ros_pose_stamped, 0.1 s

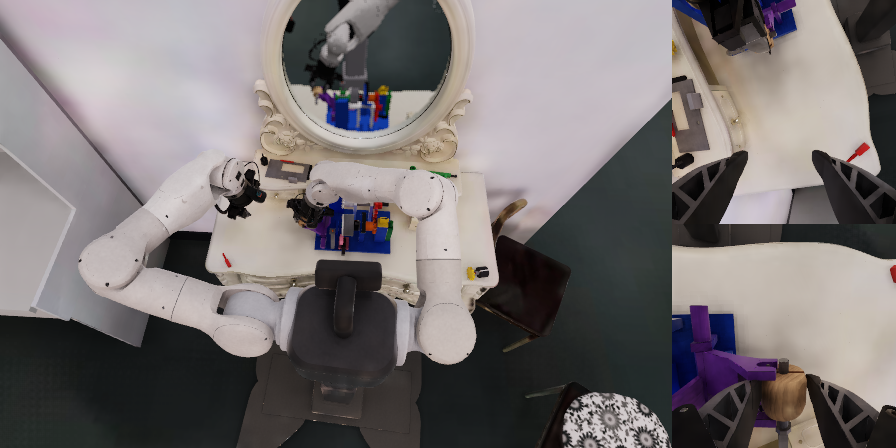R 406 142 113, 0 30 -95, 0 95 30, 36. L 387 291 231, 19 -10 -98, -94 28 -21, 56. Camera -199 12 1242, 47 2 -88, 6 -100 1
right_pose: {position: {x: 0.4064, y: 0.1420, z: 0.1130}, orientation: {x: -0.001, y: -0.988, z: -0.154, w: 0.001}}
right_gripper: {position: 0.0358}
left_pose: {position: {x: 0.3874, y: 0.2906, z: 0.2306}, orientation: {x: -0.591, y: 0.799, z: -0.098, w: 0.047}}
left_gripper: {position: 0.0561}

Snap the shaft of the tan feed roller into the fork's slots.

right_pose: {position: {x: 0.4071, y: 0.1378, z: 0.1118}, orientation: {x: -0.001, y: -0.988, z: -0.154, w: -0.001}}
right_gripper: {position: 0.0000}
left_pose: {position: {x: 0.3875, y: 0.2907, z: 0.2306}, orientation: {x: -0.591, y: 0.799, z: -0.098, w: 0.047}}
